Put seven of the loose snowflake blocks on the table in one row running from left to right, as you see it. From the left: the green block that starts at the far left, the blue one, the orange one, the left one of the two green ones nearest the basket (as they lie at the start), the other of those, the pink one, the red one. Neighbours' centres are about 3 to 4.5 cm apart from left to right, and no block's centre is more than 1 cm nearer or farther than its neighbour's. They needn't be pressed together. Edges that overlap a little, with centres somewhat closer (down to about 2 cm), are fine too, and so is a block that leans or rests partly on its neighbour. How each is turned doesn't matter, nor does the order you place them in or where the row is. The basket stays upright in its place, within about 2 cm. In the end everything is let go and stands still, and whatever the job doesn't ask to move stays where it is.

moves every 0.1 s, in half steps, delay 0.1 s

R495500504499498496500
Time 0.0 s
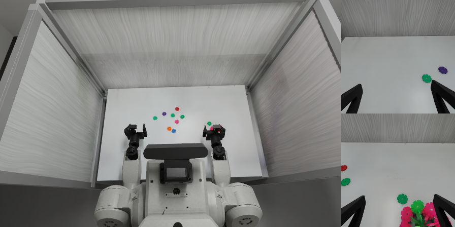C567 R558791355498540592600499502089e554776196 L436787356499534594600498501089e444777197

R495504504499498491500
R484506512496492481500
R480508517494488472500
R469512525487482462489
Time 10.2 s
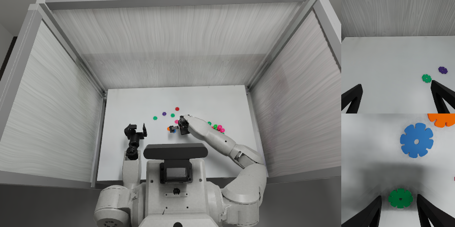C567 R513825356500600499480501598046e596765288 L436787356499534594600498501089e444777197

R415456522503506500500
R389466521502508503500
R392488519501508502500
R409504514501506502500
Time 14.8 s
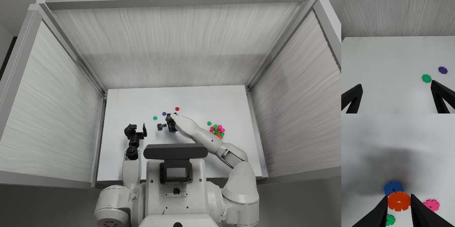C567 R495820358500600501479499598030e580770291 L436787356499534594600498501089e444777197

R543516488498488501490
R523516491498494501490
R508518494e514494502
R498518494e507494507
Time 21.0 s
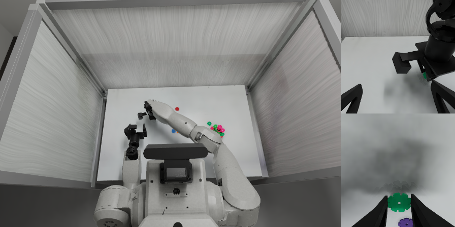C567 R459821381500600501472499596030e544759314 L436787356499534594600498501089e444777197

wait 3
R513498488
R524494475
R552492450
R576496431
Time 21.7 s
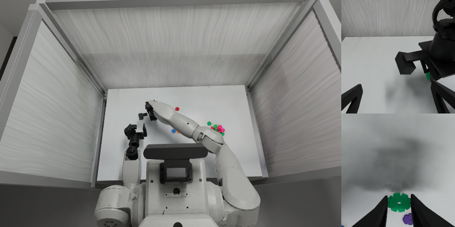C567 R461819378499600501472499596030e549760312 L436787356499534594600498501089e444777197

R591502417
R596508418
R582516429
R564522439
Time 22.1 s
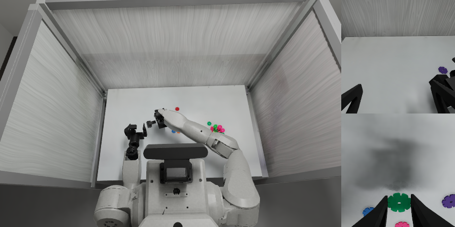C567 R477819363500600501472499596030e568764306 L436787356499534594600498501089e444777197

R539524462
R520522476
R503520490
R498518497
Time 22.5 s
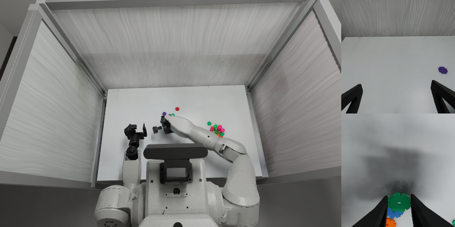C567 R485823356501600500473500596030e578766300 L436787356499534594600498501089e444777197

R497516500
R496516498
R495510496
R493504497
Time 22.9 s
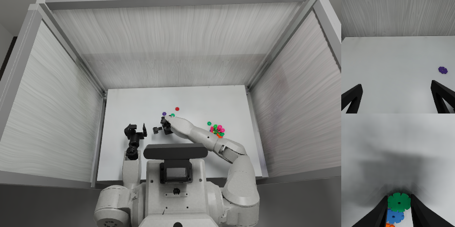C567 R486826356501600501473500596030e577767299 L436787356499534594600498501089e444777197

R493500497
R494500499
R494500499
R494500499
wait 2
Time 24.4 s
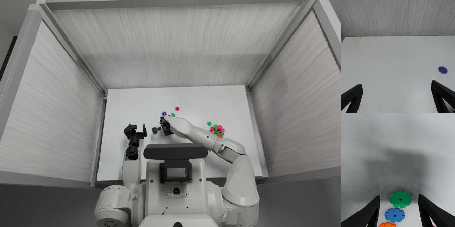C567 R485823356500600499471501596050e577766300 L436787356499534594600498501089e444777197

R546460608
R553480622
R555494623
R548500618
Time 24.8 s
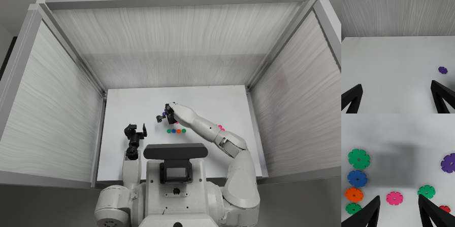C567 R494817377500600500471500596050e577760308 L436787356499534594600498501089e444777197

R537502606
R525506583e480468541
R520512565e483472535
R517514540
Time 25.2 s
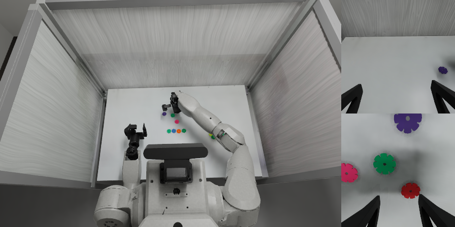C567 R501819396500600500472500596050e573755315 L436787356499534594600498501089e444777197

R505516524
R501518504
R494516499
R498514497
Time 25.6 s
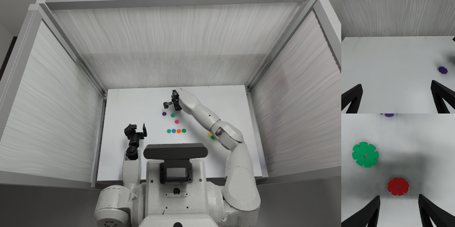C567 R503822401501600501472499596050e571754317 L436787356499534594600498501089e444777197

R500512497
R499506498
hold
hold
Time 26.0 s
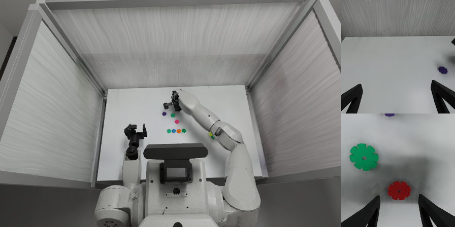C567 R503824401501600501472499596050e570754316 L436787356499534594600498501089e444777197

hold
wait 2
R496506498
R495512496
R495516496
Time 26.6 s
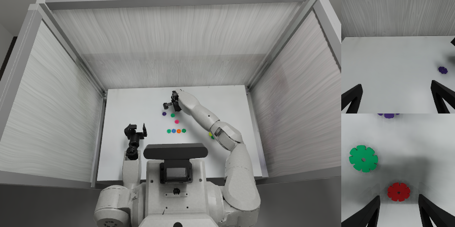C567 R503824401500600501472499596050e570754316 L436787356499534594600498501089e444777197

R496516495
R498516497
R499514498
R499512498498500501478
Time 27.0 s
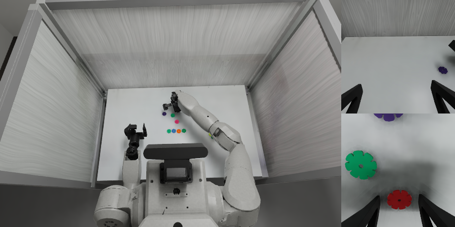C567 R502827400500600501472499596050e569755316 L436787356499534594600498501089e444777197

R499514498500500500478
R498512504503500500482
R496512505506498501492
R496500505506498501492
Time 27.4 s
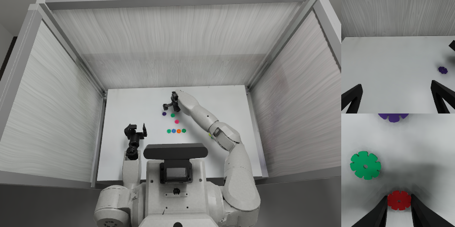C567 R502827399500600498472502596030e568755316 L436787356499534594600498501089e444777197

R496486505506500501492
R502472499
R503462500
R507474503
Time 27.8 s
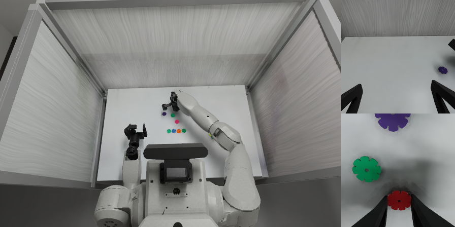C567 R500824399499600500471500596030e569755316 L436787356499534594600498501089e444777197

R509486506
R505496504
R507498503
R506498501
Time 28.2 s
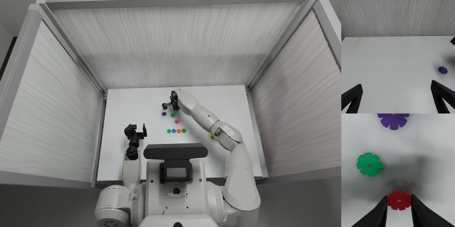C567 R501822399499600500471500596030e570754316 L436787356499534594600498501089e444777197

R504498502
R504498502
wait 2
R511494492
R520490480
R544486456
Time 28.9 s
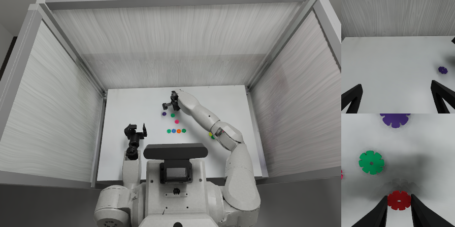C567 R501821398499600501471499596030e573754316 L436787356499534594600498501089e444777197

R565488433
R589494411
R601498400e628490437
R606502394e632482429
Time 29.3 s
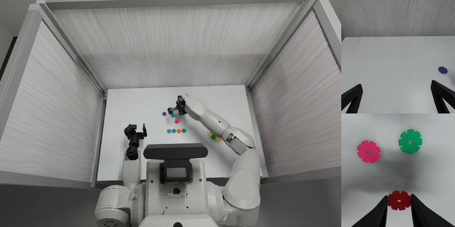C567 R513817386499600501472499596030e588755308 L436787356499534594600498501089e444777197

R610502386e631478418
R605506389e620480413
R604514388e610478410
R585524406e585482423
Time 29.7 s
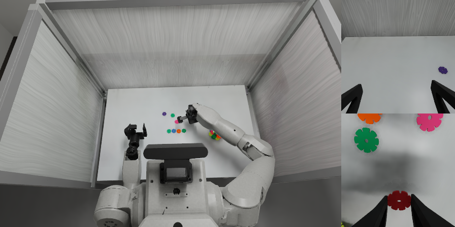C567 R529817370500600501471499596030e608752296 L436787356499534594600498501089e444777197

R564530429e560488439
R533530461
R509528481
R494522492
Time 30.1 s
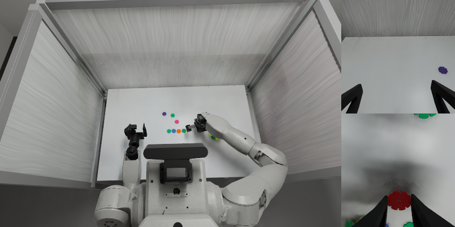C567 R541822358501600500472500596030e619750286 L436787356499534594600498501089e444777197

R494522495
R492520496
R493518497
R493510497
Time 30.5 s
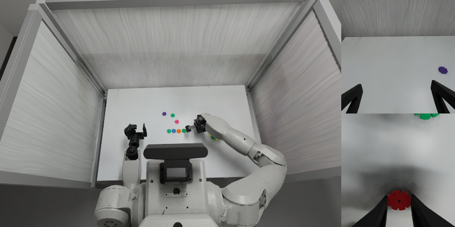C567 R541825358501600501473499596030e619751285 L436787356499534594600498501089e444777197

R495506496
R495504496
R495504496
R495504496
R496504498
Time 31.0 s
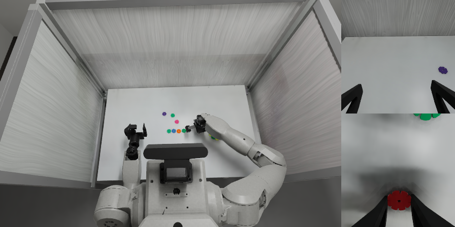C567 R541826358500600501472499596030e618751285 L436787356499534594600498501089e444777197

R498502497
hold
hold
R500500500500500500516
R500502500500500500516
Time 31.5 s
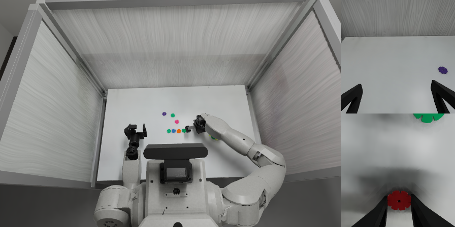C567 R540826358500600501472499596032e618751285 L436787356499534594600498501089e444777197

R500492500500500500512
R501482502
R523468518500498500496
R541456532500494500495
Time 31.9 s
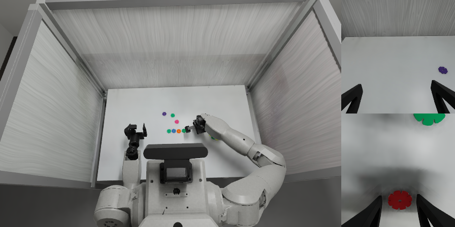C567 R540825357499600500471500596045e619751285 L436787356499534594600498501089e444777197

R574458558503494498484
R590466570503494498487
R587492563500494497478
R576506554500496497485
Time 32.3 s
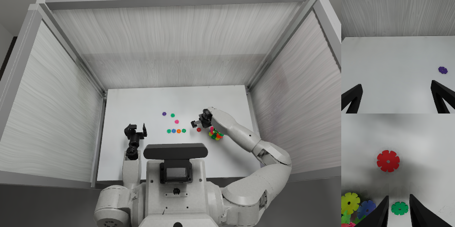C567 R552819367499600500465500594023e623746287 L436787356499534594600498501089e444777197

R546514533500498497487
R524512520500498500495
R509514509500498500494
R501514504
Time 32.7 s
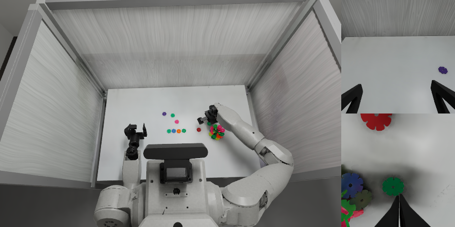C567 R561821373500600500464500593001e624744287 L436787356499534594600498501089e444777197

R500512503
R500510503
R502504503
hold
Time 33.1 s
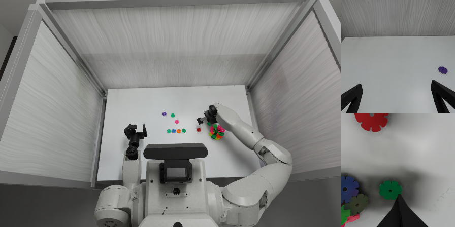C567 R561823373500600500464500593000e623744288 L436787356499534594600498501089e444777197

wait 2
R499502496
R497504492
R496506491
R497508490
R498510494
